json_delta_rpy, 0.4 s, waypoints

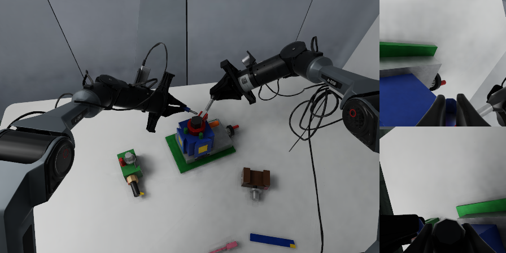R 488 -96 140, 14 79 -60, -18 -57 -80, 22. L 466 12 123, 18 -77 -61, 57 -43 70, 11. Camera 10 48 710, 55 -8 -83, -14 -99 0

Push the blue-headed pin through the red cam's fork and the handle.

{"right": {"position": {"x": -2.9, "y": 3.3, "z": -5.0}, "rotation": {"roll": -0.2, "pitch": -0.1, "yaw": -0.2}, "grip": 0.00}, "left": {"position": {"x": -0.2, "y": -0.1, "z": 0.2}, "rotation": {"roll": -0.1, "pitch": 0.0, "yaw": 0.0}, "grip": 0.00}}
